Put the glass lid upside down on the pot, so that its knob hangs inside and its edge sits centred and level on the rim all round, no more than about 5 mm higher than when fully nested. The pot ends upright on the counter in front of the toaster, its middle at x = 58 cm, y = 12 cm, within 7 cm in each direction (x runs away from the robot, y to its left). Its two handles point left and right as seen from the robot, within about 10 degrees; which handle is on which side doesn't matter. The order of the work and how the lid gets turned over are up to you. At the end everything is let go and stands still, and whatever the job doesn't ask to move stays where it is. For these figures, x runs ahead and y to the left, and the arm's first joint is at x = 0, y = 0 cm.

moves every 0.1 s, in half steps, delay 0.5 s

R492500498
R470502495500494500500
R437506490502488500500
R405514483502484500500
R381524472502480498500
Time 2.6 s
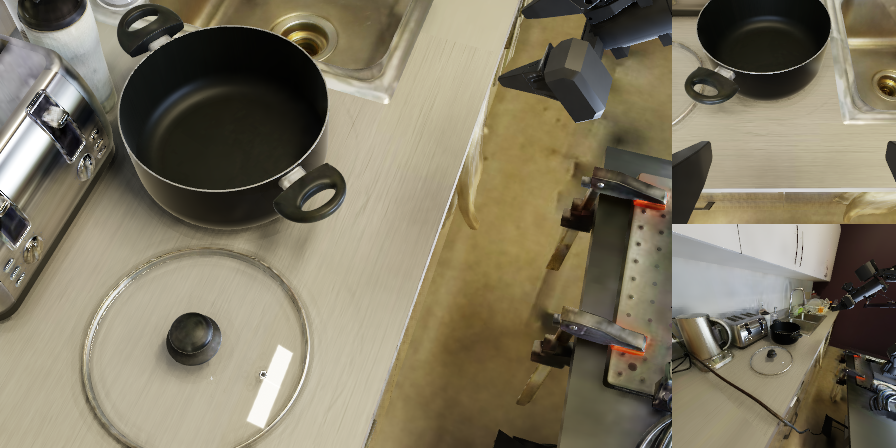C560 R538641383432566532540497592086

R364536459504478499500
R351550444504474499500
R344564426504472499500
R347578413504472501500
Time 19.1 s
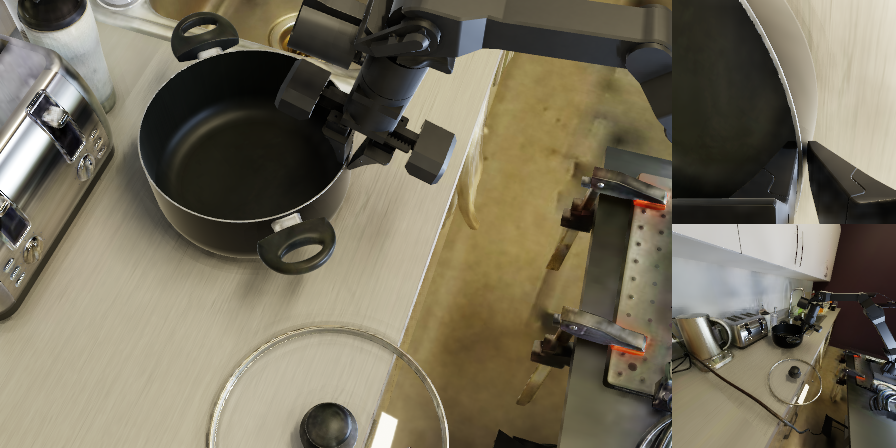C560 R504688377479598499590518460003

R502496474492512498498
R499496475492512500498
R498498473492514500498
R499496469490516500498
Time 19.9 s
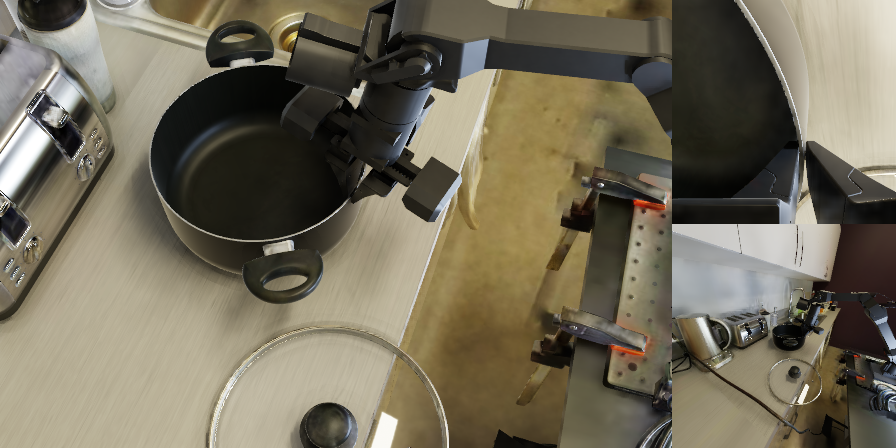C560 R505688366482598490582510443002

R490496469489518502499
R492496472490516500499
R491496475489516502499
R487494475491518504499
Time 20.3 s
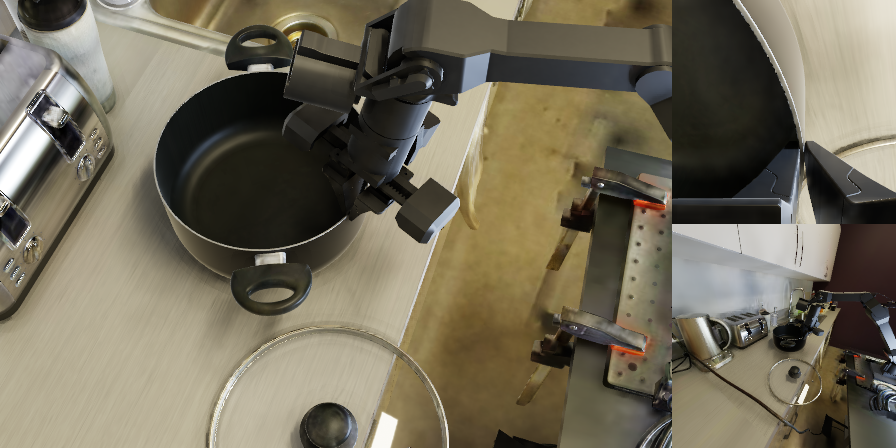C560 R505688360481597486576506436002

R486496472489518504499
R487496475491516504499
R484496478493516505499
R480496479495516505499
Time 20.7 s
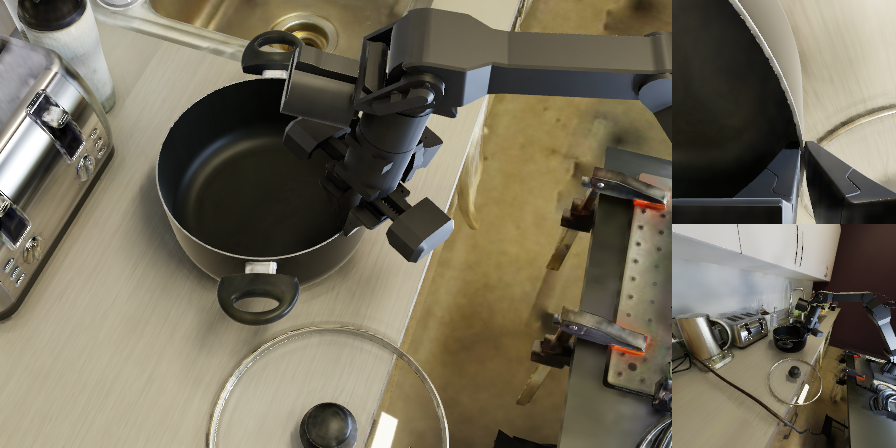C560 R503688355480596483568501427001

R479496477496518507499
R480496477496518507499
R489498485497510505533
R497498497498502502533
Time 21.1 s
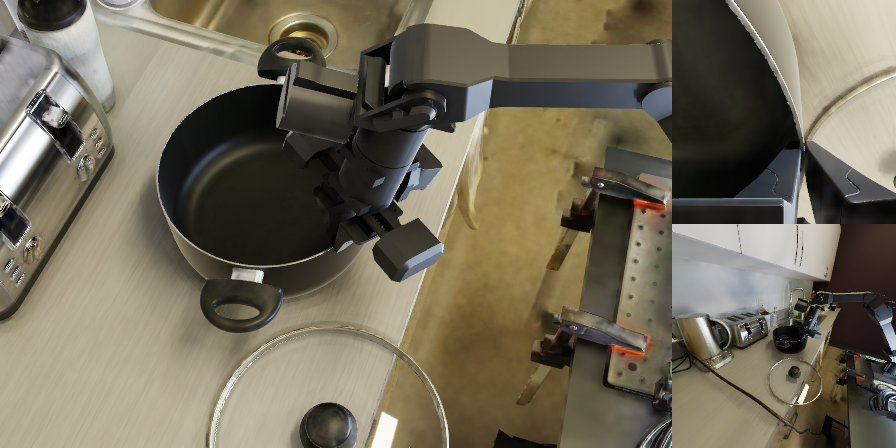C560 R500688350475595481559499419001

R500498502500500500526
hold
hold
hold
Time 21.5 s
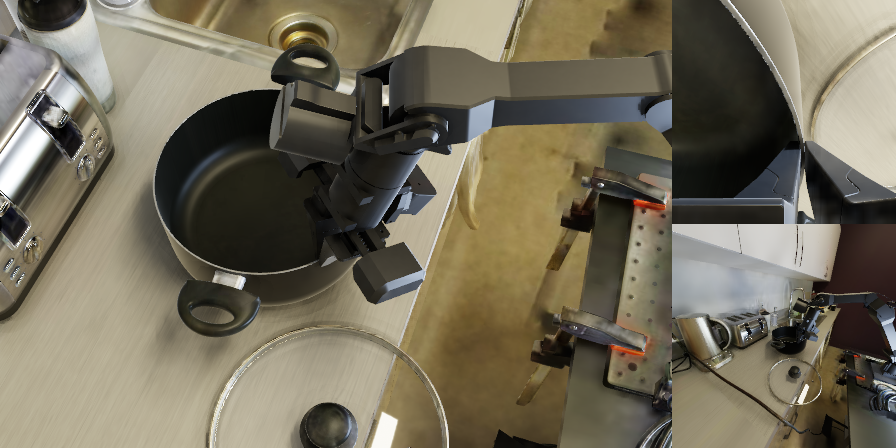C560 R496687345469593482549499413008

hold
hold
hold
R515466499503496505500
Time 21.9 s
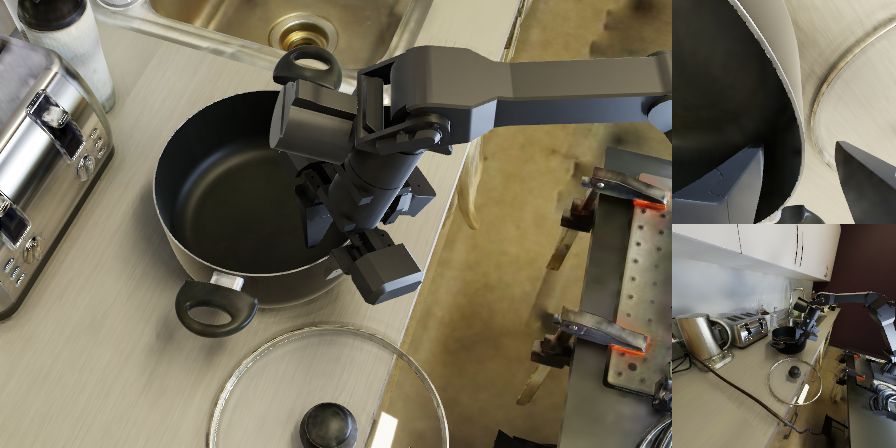C560 R496687345469593482550500413033

R527430500508490512500
R531434497514484520506
R528458494520480523506
R527474490521480525508
R527472490521478525500
R526470492519478525507
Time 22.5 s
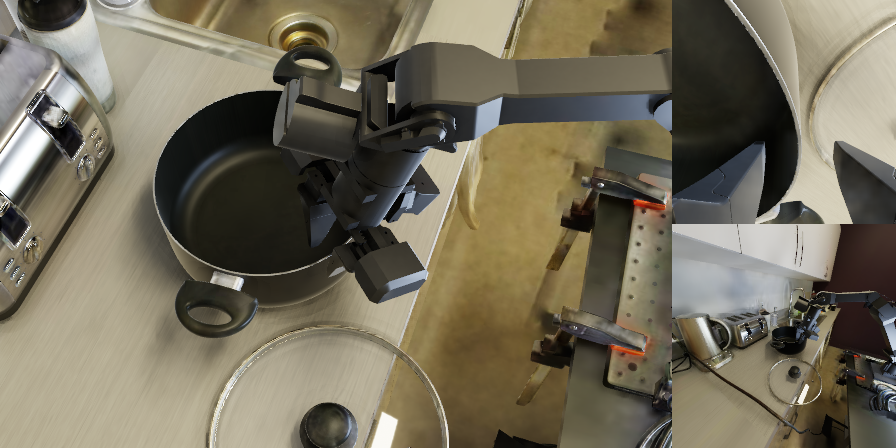C560 R498681345466592482551503414033

R526472492519478525500
R526472492519480525507
R525470489521480527505
R527472490521478525507
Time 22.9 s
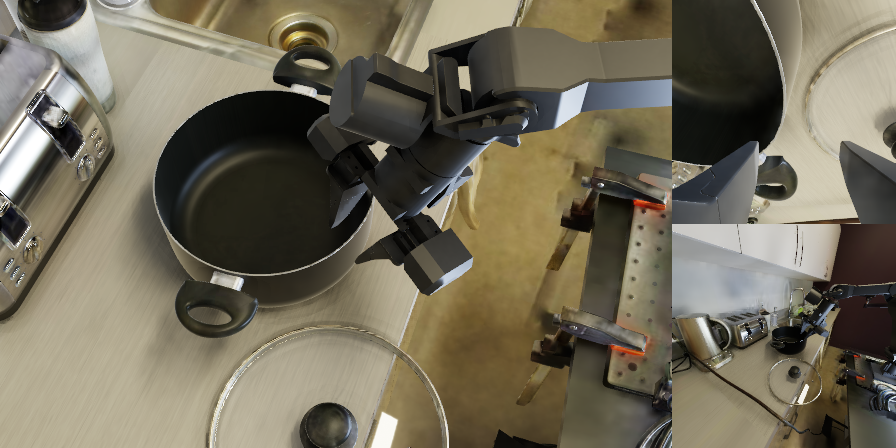C560 R503673344453587488561523424042

R527472490521478525505
R527470490521478525507
R527470490519480525505
R516482493511488515500
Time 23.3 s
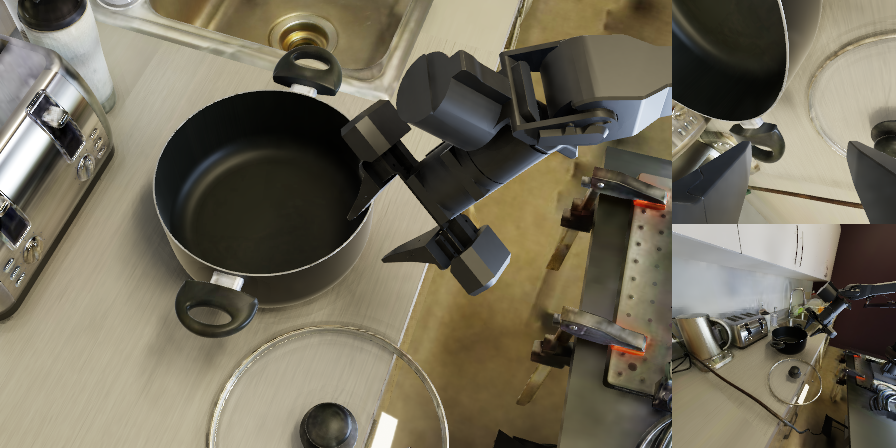C560 R507667343440579491566543438050

R504494499505496505500
hold
hold
R500502500
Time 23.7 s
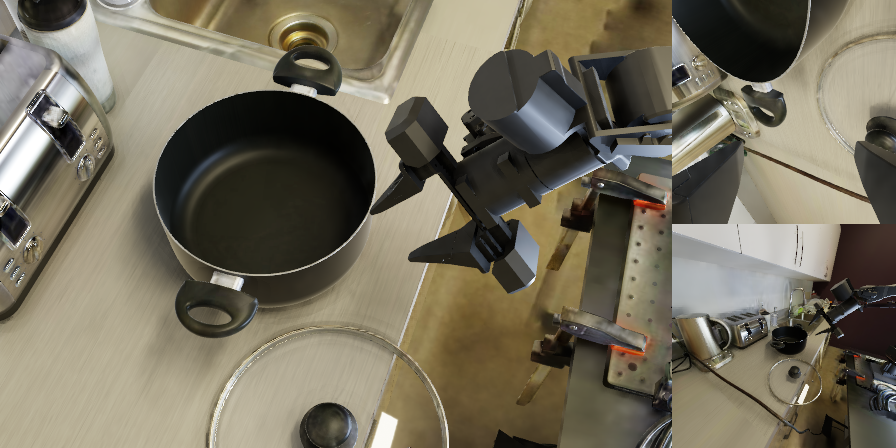C560 R511661341428569491565562456057

R497508495502498502500
R492516490503494505500
R489524485505492507500
R486532480508492508500
R485540474510490508500
R488544473510488510500
